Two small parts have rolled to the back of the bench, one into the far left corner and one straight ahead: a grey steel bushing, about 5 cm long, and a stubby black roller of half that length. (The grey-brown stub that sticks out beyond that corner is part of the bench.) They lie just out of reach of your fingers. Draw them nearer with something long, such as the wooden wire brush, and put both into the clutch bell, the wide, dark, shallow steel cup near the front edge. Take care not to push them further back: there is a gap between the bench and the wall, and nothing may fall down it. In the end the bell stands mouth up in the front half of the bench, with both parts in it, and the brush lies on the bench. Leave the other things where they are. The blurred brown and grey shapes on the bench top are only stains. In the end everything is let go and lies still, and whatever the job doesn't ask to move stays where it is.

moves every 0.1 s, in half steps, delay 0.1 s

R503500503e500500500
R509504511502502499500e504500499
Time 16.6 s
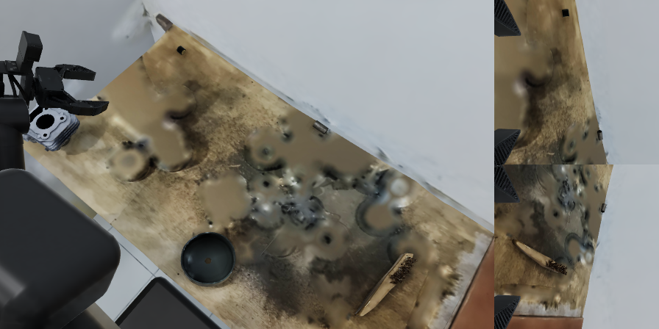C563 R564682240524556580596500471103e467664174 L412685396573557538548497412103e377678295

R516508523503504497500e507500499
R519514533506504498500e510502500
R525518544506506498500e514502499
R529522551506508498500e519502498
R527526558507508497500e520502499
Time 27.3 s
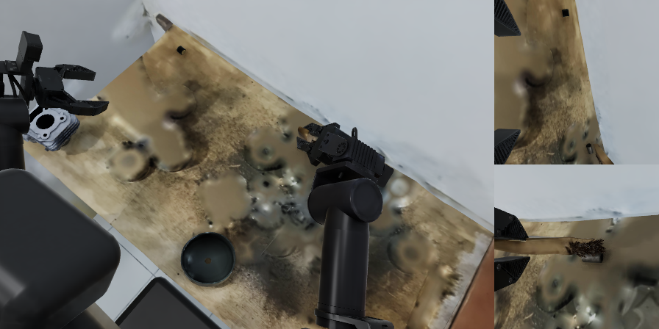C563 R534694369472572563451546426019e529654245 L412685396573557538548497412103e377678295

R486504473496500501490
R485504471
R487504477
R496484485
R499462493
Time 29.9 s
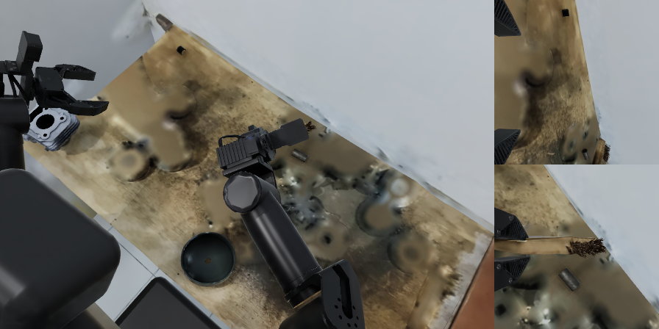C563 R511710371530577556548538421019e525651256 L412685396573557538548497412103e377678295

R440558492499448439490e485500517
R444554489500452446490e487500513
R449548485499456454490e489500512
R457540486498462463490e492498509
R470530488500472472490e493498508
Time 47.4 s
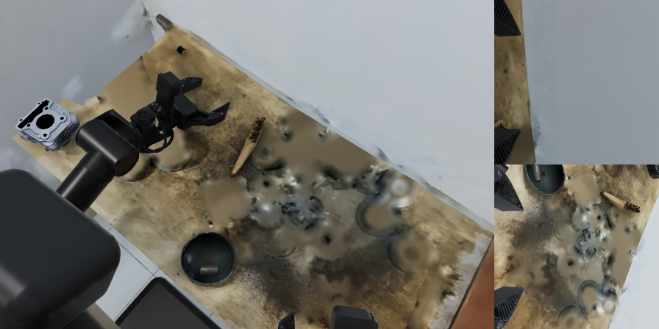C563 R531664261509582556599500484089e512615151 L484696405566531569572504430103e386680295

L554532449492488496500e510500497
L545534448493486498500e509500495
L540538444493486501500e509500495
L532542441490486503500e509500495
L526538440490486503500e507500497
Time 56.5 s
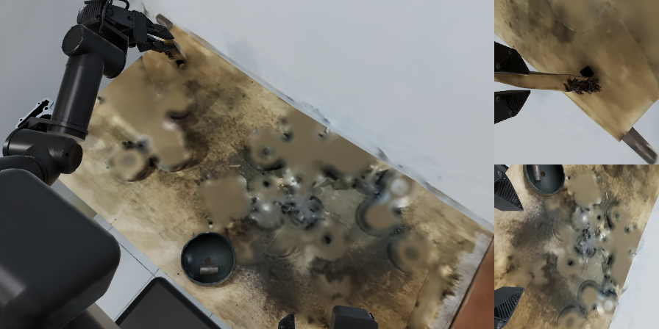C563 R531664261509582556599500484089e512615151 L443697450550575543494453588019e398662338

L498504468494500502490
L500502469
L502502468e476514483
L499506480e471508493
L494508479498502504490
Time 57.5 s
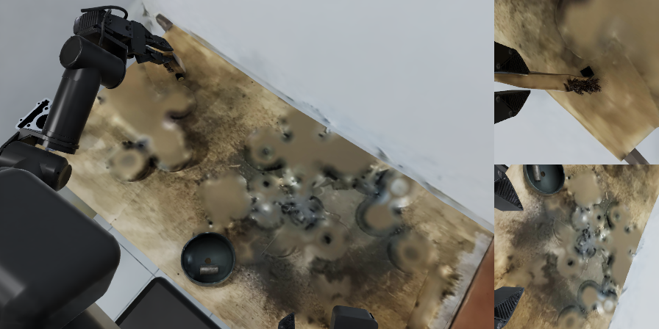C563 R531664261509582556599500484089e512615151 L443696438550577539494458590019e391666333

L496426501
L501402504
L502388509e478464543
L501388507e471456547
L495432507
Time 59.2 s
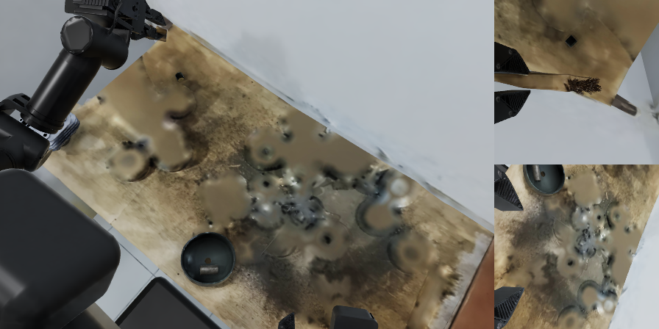C563 R531664261509582556599500484089e512615151 L441677442524579556521440577019e382658341

L524558478545540572490e460502489
L538570461544548573490e456500487
L546582439541554573490e456500487
L551594417535560569490e455498485
L549608398530564563490e453496484
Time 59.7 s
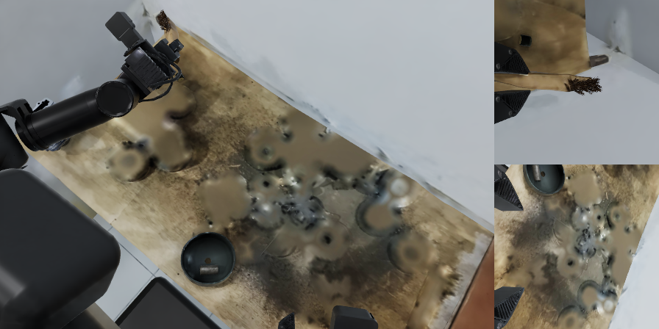C563 R531664261509582556599500484089e512615151 L450691434508558581581449529019e372658339

L540616385524564558490e455494485
L526620376517560553490e460494486
L514610378512554544490e464494488
L503598389508544535490e471494490
L496574413503534526490e478494492
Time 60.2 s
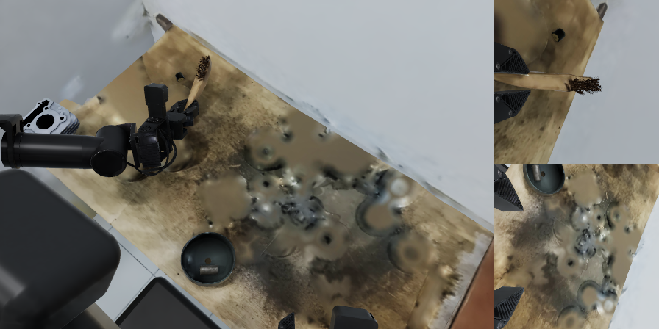C563 R531664261509582556599500484089e512615151 L459717406528549583596491473019e363657335

L494546445501520514490e485496494
L495518478501506504490e495498497
L498506494
hold
hold
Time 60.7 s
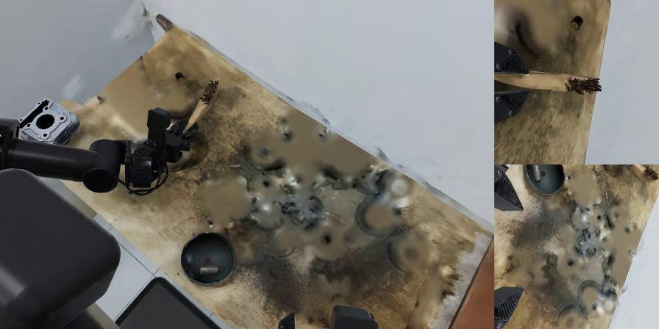C563 R531664261509582556599500484089e512615151 L459725396534551579592499461019e360657334

hold
L500512500
L504524499
L508532494497498500490
L508532494
L506520495
L502512496
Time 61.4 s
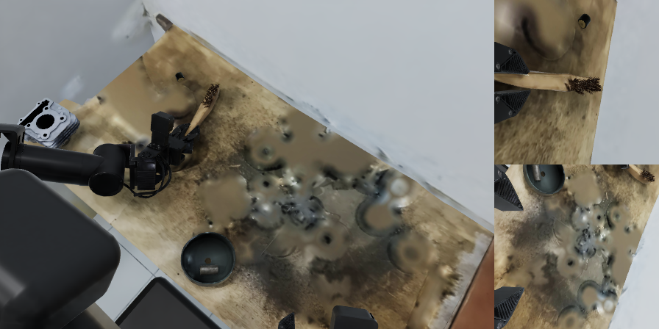C563 R531664261509582556599500484089e512615151 L459730397533551580593499462019e363659333

L502510496
L502508496500500500527
L502506496500500500527
L502502496498500501523
L502504496498500501510
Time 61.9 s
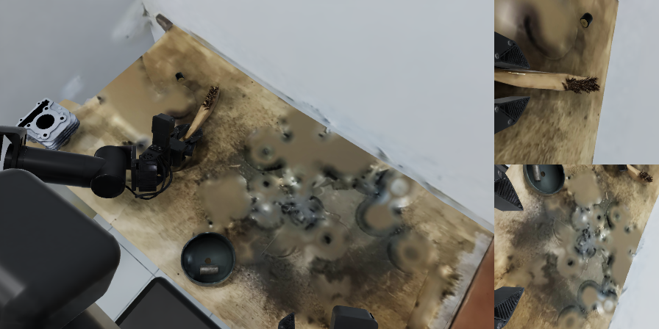C563 R531664261509582556599500484089e512615151 L460731397533551580593499463039e364660332

L503502497
hold
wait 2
L498454504
L496408508
L488392548503500497540
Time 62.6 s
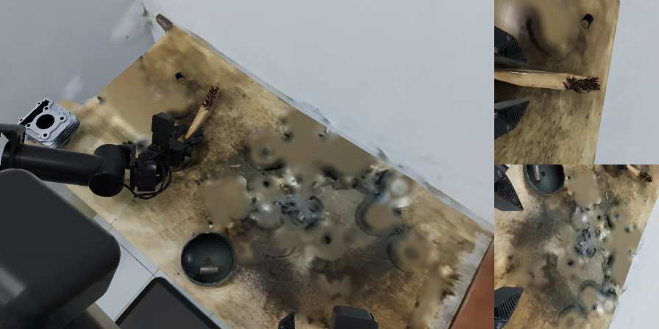C563 R531664261509582556599500484089e512615151 L459727395532553579593500463044e362657334

L481408578503500497540
L472414590503500500536
L474412588503500500518
L473410591504498499507
L473412591
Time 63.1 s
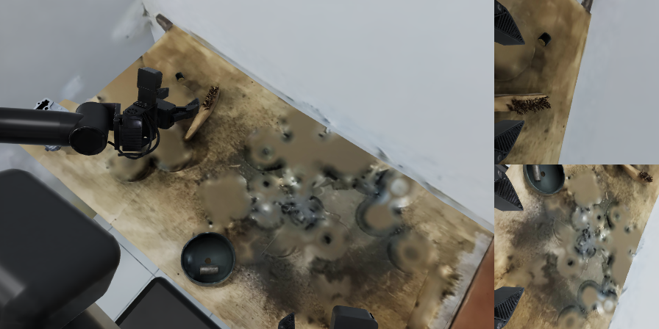C563 R531664261509582556599500484089e512615151 L454706413532553579593499462089e355644342

L484442557
L492474525
hold
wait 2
L495508504497498500500e501500502
L488526520492492499500e512506506
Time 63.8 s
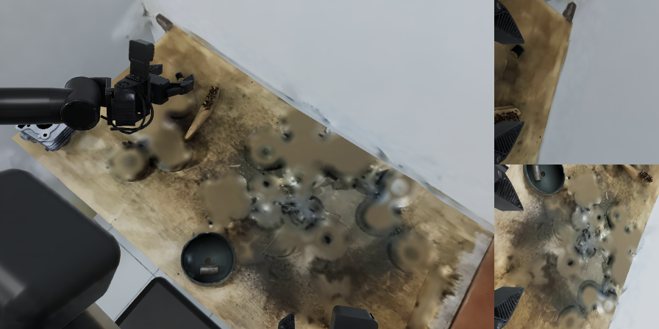C563 R531664261509582556599500484089e512615151 L451697423532551580593499463090e354638345

L482548541484482500500e529514510
L477562555479472496500e547520516
L478568562476466496500e560520521
L480568565475462495500e571518525
L488558564475462492500e578512527
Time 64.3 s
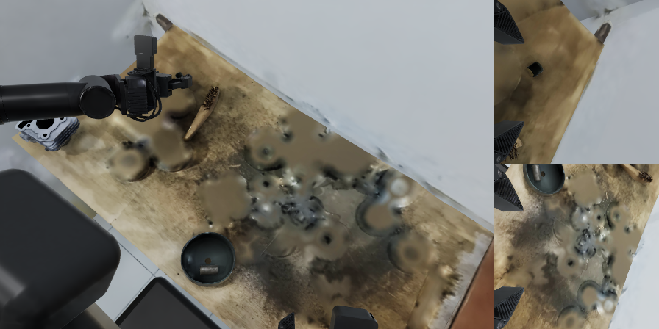C563 R531664261509582556599500484089e512615151 L444714433516566574599492486090e363641348

L492546560477462493500e584504527
L497530557481464492500e583496526
L505512550485468491500e577490522
L504498543488472494500e566486518
L505490535493480495500e553486514
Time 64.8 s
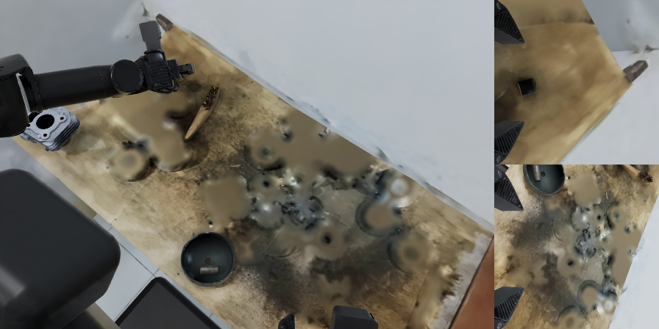C563 R531664261509582556599500484089e512615151 L441726446498579561597487521090e381642354

L508488522497488497500e530488509
L502494509e514494504
L504496502
hold
hold
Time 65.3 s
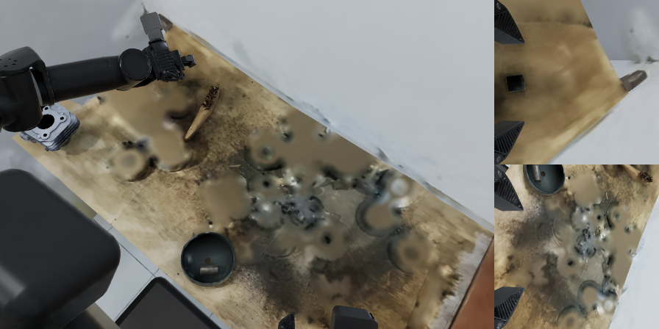C563 R531664261509582556599500484089e512615151 L441724449494581559595486528090e388640356

hold
L504510505500500500464
L505522506502500499464
L505528506500500500470
L504530505500500500487
L504530505
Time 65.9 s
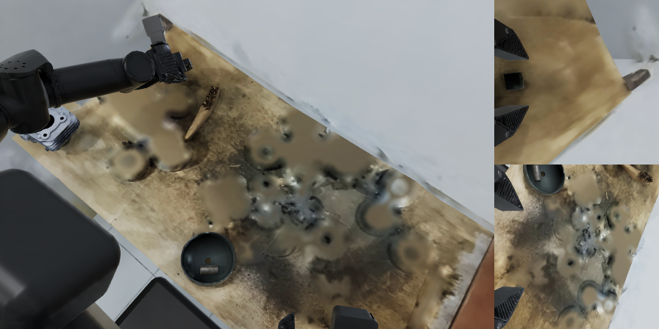C563 R531664261509582556599500484089e512615151 L442728451495581559595485529055e392642355

L503522503
L500514500500500500494
L500510500500500500494
L500506500500500500460
L500504500500500500460
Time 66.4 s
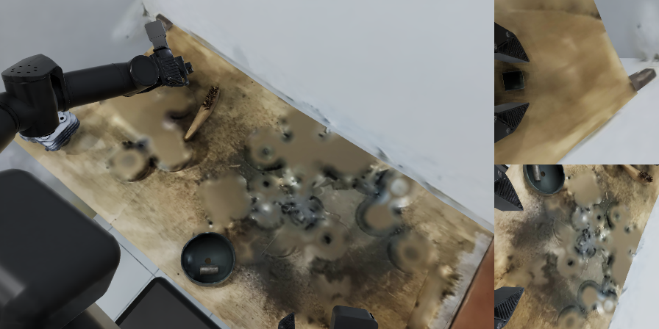C563 R531664261509582556599500484089e512615151 L443733451495581559595484529041e396643354

L499502498500502500460
L499502498498500501478
L497502500498500501478
L497502500500500500478
L498462494
